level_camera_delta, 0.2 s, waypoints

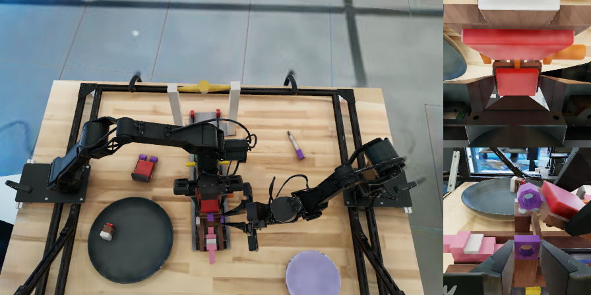R 32 942 190, -97 25 -6, -6 0 100, 20. L -15 922 228, 4 77 -63, 100 1 7, 59. Camera 1037, 2 92 40, 100 -2 0

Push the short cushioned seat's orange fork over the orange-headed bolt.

R500500500500500500480 L500500500500500500458
